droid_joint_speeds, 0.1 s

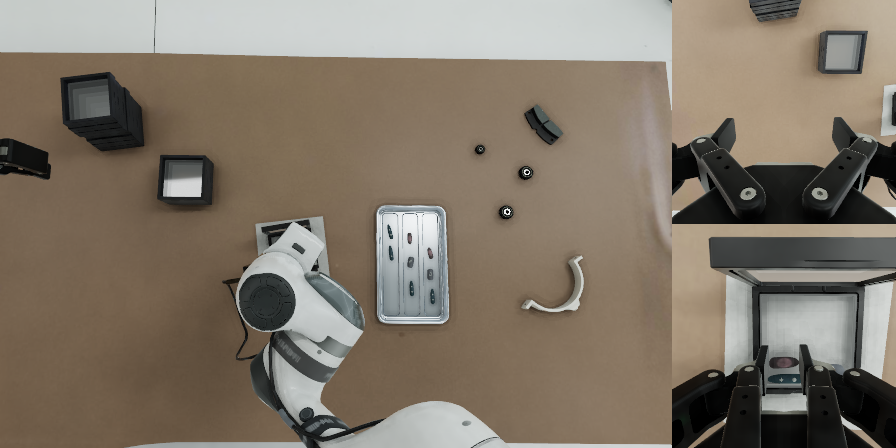R joints 52 28 -7 -105 -8 144 45, 484 88 26, 22 4 -98, 18 -98 0, 27. L joints 1 0 -3 -97 -1 101 1, 581 421 315, 3 -1 -100, 0 -100 1, 88. Camera 427 7 886, 15 -3 -99, 0 -100 3

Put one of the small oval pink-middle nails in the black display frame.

[0.01, -0.12, 0.00, -0.07, -0.01, -0.04, 0.00, 0.59, 0.00, 0.00, 0.00, 0.00, 0.00, 0.00, 0.00, 0.00]
